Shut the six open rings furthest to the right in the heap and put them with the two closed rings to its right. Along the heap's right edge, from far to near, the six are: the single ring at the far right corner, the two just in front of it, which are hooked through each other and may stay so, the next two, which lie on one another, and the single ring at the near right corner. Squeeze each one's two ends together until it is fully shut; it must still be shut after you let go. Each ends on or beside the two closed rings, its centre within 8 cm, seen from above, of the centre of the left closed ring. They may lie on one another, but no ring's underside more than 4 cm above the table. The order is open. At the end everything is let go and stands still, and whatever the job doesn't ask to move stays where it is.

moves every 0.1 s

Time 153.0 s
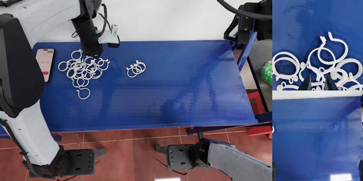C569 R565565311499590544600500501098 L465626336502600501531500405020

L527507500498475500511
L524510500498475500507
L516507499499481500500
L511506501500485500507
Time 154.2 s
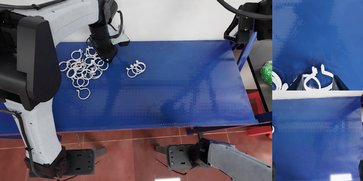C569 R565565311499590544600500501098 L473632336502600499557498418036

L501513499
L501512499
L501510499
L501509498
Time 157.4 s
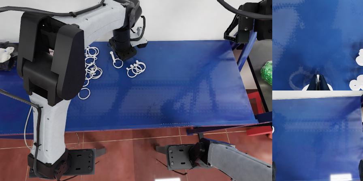C569 R565565311499590544600500501098 L491636339502600501556500417004

L516496504
L513496505
L511496504
L510496503
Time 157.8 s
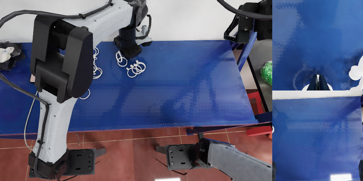C569 R565565311499590544600500501098 L495636340502600501557499418004

L509496502
L509497502
L509497503
L508498503
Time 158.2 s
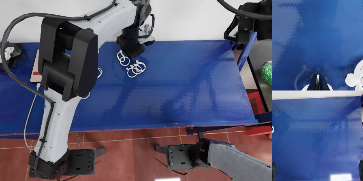C569 R565565311499590544600500501098 L498636342502600500557499418004

L506498502
L503498500
L502497500
L502497500
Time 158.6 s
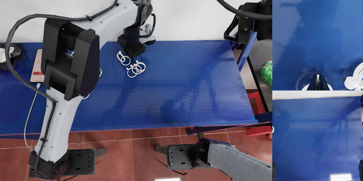C569 R565565311499590544600500501098 L498636342502600500557499418004

L502497500
L502497500
L502497500
L501498500
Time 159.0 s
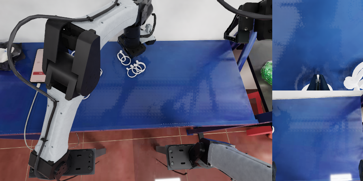C569 R565565311499590544600500501098 L499636342501600500557499418003

L501498500
hold
hold
hold
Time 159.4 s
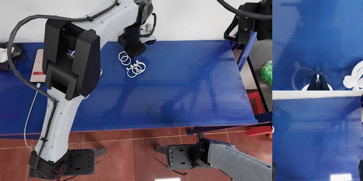C569 R565565311499590544600500501098 L499635342501600500557499418003

hold
hold
hold
L501496500
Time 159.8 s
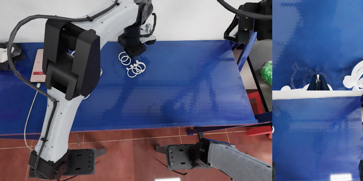C569 R565565311499590544600500501098 L499635342501600500557499418003

L501493499
L502488497
L502484494
L504484488
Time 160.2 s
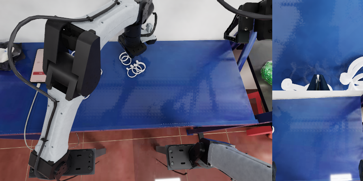C569 R565565311499590544600500501098 L499634341501600499557498418003

L505484486
L505484485
L503483491
L503483495503499498498
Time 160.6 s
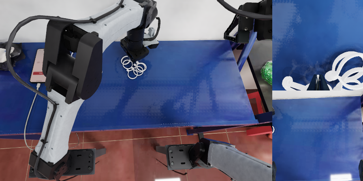C569 R565565311499590544600500501098 L501634336500600496557497418003

L502484496504499498498
L502486494504499498498
L504486493504500498498
L504485498505500498498
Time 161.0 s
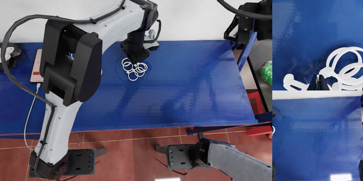C569 R565565311499590544600500501098 L501634333499600495557496418003

L503487500505500498498
L502489500504500498498
L501488501504500498498
L501487502504500498498
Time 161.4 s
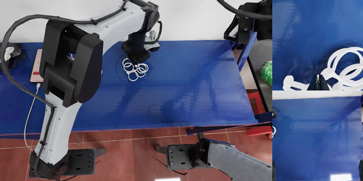C569 R565565311499590544600500501098 L502635333500600496557497418003

L501486502504500498498
L500486502504500498498
L500486502504500498498
L500486502504500498498
L501487502504500498498
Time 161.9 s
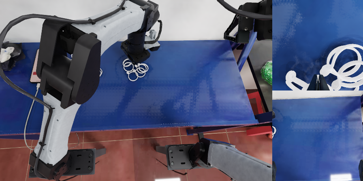C569 R565565311499590544600500501098 L502633333501600497557497418003

L501491502503500499498
L500498501
L499503500
L499504499
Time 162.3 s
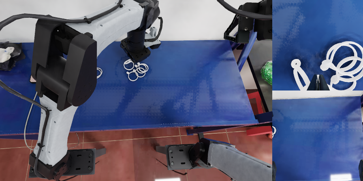C569 R565565311499590544600500501098 L502631333502600499557498418003

L499504499
L499502500
L499502500
L499502500
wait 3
L498503502
L497505505
L497507505
L497509505
L498509504499500500514
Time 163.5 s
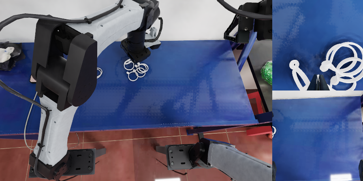C569 R565565311499590544600500501098 L502631333502600500557498418004

L498509504499500500510
L497509503499500501507
L497509503
L496509502
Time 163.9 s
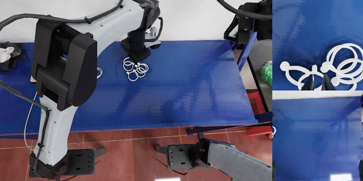C569 R565565311499590544600500501098 L503631334502600500557499418013

L497509502
L497508502
L497499502
L498489502
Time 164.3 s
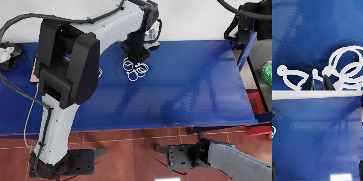C569 R565565311499590544600500501098 L502634334501600498558498418013

L500480502
L500477501
L499481493499503500500
L498485486499505500500
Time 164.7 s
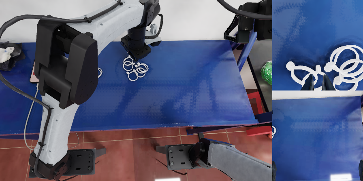C569 R565565311499590544600500501098 L502630335502600500557499418013

L498487473499510500500
L500485462500514500500
L504480460503516498487
L510479465505517496487
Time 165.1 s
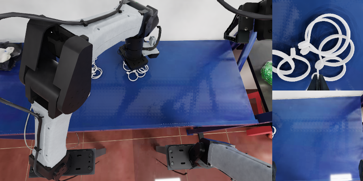C569 R565565311499590544600500501098 L500631323499600494549496413001

L510482474506515496500
L508489480505513496500
L506493484504511496500
L506493485504510497500
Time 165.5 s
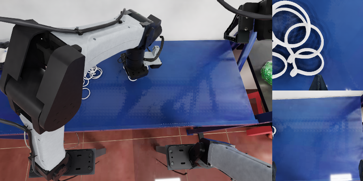C569 R565565311499590544600500501098 L501631315499600495538496408000

L506491488504509497500
L507489490504508496500
L506488493504506496500
L505489493504506497500
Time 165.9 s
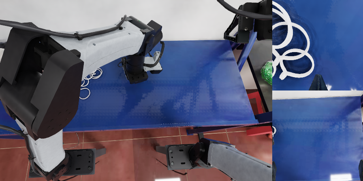C569 R565565311499590544600500501098 L501632313499600496533496406000

L505491493504506497500
L505492491503506497500
L505491492503505497500
L505489496503504497500
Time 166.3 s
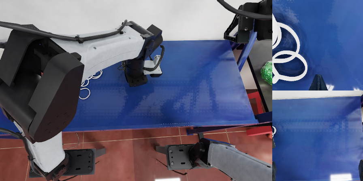C569 R565565311499590544600500501098 L501634310499600496530496405000

L505487498503503497500
L505486498503503497500
L504486498503503498500
L504486498503503498500
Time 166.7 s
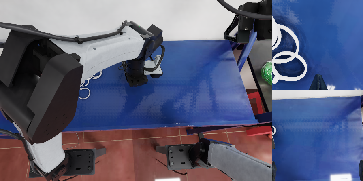C569 R565565311499590544600500501098 L502633310500600497529497404000

L503488498503502498500
L501493498
L499499498
L499502499
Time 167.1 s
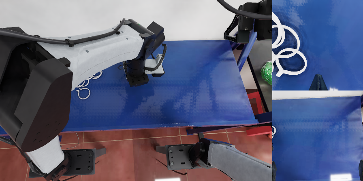C569 R565565311499590544600500501098 L502630310502600499527499404000

L499503499
L500502500
L500502500
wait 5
L502508501
L503514502
L503518502
L501521502
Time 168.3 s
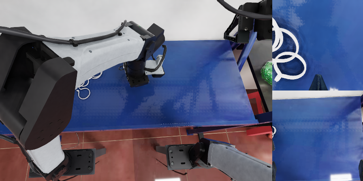C569 R565565311499590544600500501098 L503632310502600499527499404000

L500519502
L499515503
L499510506
L498508508
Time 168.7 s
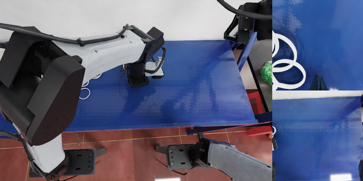C569 R565565311499590544600500501098 L503635311502600499527498404000

L497507510
L497505512
L497502515
L498500516
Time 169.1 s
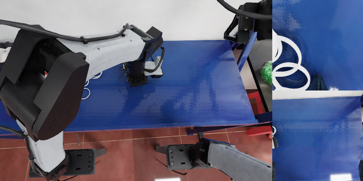C569 R565565311499590544600500501098 L503637313501600499526498404000

L498501514
L498501511
L498502507
L498501506
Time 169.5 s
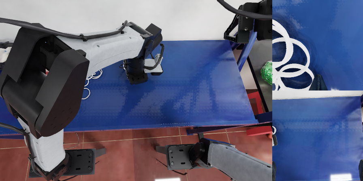C569 R565565311499590544600500501098 L503636315502600499526499403000

L499497502
L499493499
L499483497
L500473497
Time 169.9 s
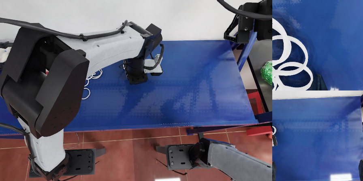C569 R565565311499590544600500501098 L502636314501600498526498403000

L500473500
L501476501
L500483500
L500487500
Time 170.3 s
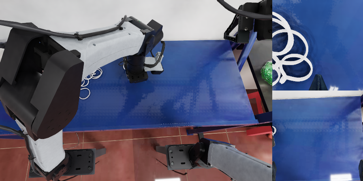C569 R565565311499590544600500501098 L502632314501600498526497404000

L501488501
L502488502
L502489502
L502492503
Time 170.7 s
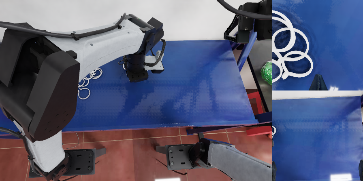C569 R565565311499590544600500501098 L502630314501600498526498404000

L501496501
hold
hold
hold
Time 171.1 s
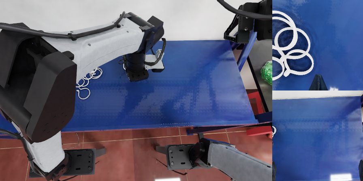C569 R565565311499590544600500501098 L502629314502600499527499404000

hold
L494501502500497500514
L489501503500495500509
L475501506500488500522
L463501508499483500513
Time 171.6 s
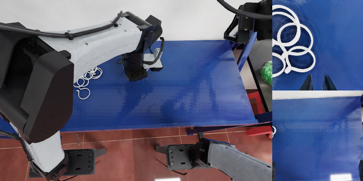C569 R565565311499590544600500501098 L499629315502600499532498405020

L453501510499478500523
L452502511500477500515
L467503506500483500508
L468504506500483500500
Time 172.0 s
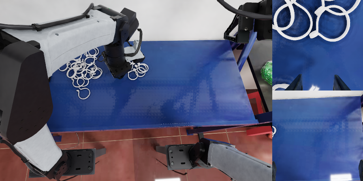C569 R565565311499590544600500501098 L485628318501600498552498415038

L465504508500482500500
L471504505500485500500
L466503507500483500500
L468503507501484500500
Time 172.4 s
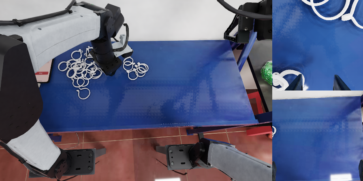C569 R565565311499590544600500501098 L476628320501600499566498425038

L471504505500485500500
L472504505500486500500
L476504504500488500500
L479504502500489500500
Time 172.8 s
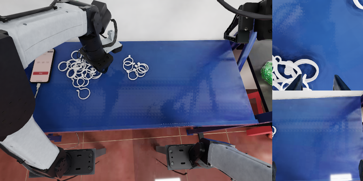C569 R565565311499590544600500501098 L468628322502600499575498434038

L481504501500491500500
L484504501500492500500
L488504501500494499500
L489504500500495499500
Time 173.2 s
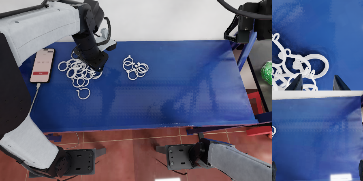C569 R565565311499590544600500501098 L464628323502600499580498440038

L488504500500495500500
L487504500500495500500
L487504500500494500500
L490504500500496500500
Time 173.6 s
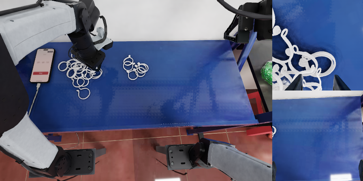C569 R565565311499590544600500501098 L461628324502600499583498444038

L493504499
L496504499
L496504498
L496504498
L497503499
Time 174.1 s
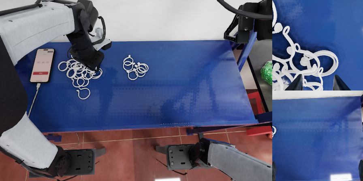C569 R565565311499590544600500501098 L461628323502600499583498445038

L498502500
hold
hold
hold
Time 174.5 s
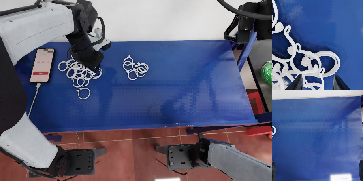C569 R565565311499590544600500501098 L460629323502600499583498445038

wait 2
L496504503500495500500
L492508506500490500500
L493508506500491500500
L496513504499494500500
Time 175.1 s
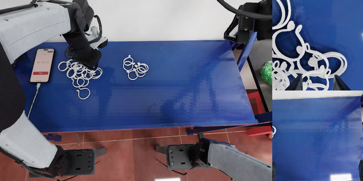C569 R565565311499590544600500501098 L458629325502600501587499451038

L500517501
L501520499
L501521498497500500500
L501522499497500500500
